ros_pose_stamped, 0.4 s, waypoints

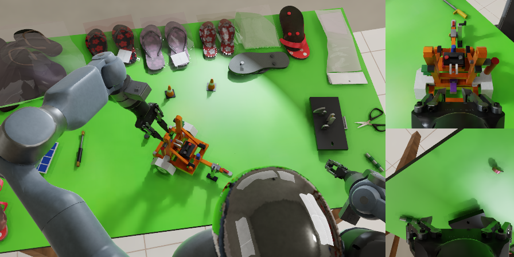R 292 -431 77, 54 -26 -80, 56 82 11, 91. L 489 96 103, -30 -40 -87, -79 62 -2, 31. Camera -38 104 1206, 43 -8 -90, -18 -98 0
right_pose: {position: {x: 0.2917, y: -0.4312, z: 0.0771}, orientation: {x: 0.296, y: 0.901, z: -0.042, w: 0.315}}
right_gripper: {position: 0.0911}
left_pose: {position: {x: 0.4891, y: 0.0960, z: 0.1032}, orientation: {x: 0.421, y: -0.870, z: 0.121, w: 0.229}}
left_gripper: {position: 0.0311}

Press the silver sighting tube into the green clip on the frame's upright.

right_pose: {position: {x: 0.2978, y: -0.5301, z: 0.0583}, orientation: {x: 0.489, y: 0.830, z: -0.129, w: 0.233}}
right_gripper: {position: 0.0915}
left_pose: {position: {x: 0.4890, y: 0.0962, z: 0.1029}, orientation: {x: 0.421, y: -0.870, z: 0.121, w: 0.228}}
left_gripper: {position: 0.0315}
